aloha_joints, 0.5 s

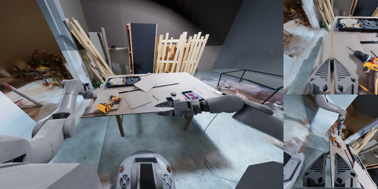R joints -100 -66 20 -135 14 2 45, 275 -73 234, 40 79 -47, 77 0 64, 39. L joints 34 27 -8 -73 -17 70 1, 587 540 114, 65 23 -72, 29 -95 -3, 12. Base. Camera -114 28 612, 84 0 -55, 0 -100 -1
[0.599, 0.479, -0.145, -1.282, -0.290, 1.218, 0.011, 0.10, -1.753, -1.146, 0.341, -2.348, 0.240, 0.030, 0.778, 0.32, 0.000, 0.000, 0.000]

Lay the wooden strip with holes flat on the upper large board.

[0.466, 0.457, -0.118, -0.939, -0.291, 1.028, 0.063, 0.00, -1.753, -1.146, 0.341, -2.348, 0.240, 0.030, 0.778, 0.33, 0.000, 0.000, -0.001]
